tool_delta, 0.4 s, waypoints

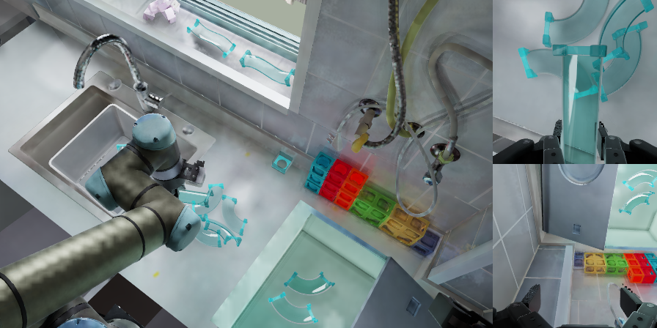R 316 527 40, 30 87 38, -82 3 57, 88. L -180 879 378, -1 100 0, -22 0 -98, 37. Camera 1156, 0 88 47, 100 0 0

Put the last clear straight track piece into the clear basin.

L491498493500500500463
